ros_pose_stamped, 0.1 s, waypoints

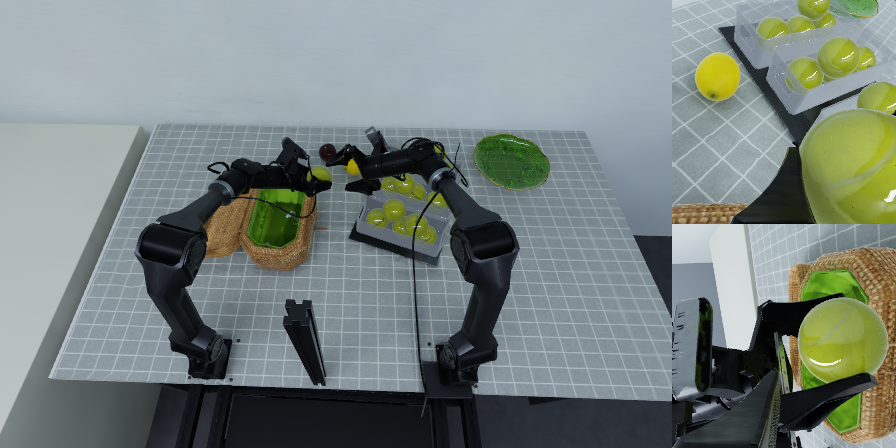R 405 -8 234, 16 84 -52, -11 -50 -86, 91. L 418 47 198, 38 -76 -52, -77 -57 27, 62. Camera -166 -21 934, 52 2 -86, 3 -100 -1
right_pose: {position: {x: 0.4045, y: -0.0082, z: 0.2338}, orientation: {x: -0.866, y: 0.085, z: -0.042, w: 0.491}}
right_gripper: {position: 0.0915}
left_pose: {position: {x: 0.4182, y: 0.0469, z: 0.1976}, orientation: {x: 0.807, y: -0.332, z: 0.369, w: 0.321}}
left_gripper: {position: 0.0618}

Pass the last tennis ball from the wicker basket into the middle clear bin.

right_pose: {position: {x: 0.4132, y: 0.0183, z: 0.2172}, orientation: {x: -0.867, y: 0.087, z: -0.041, w: 0.488}}
right_gripper: {position: 0.0917}
left_pose: {position: {x: 0.4189, y: 0.0465, z: 0.1981}, orientation: {x: 0.805, y: -0.329, z: 0.371, w: 0.325}}
left_gripper: {position: 0.0301}
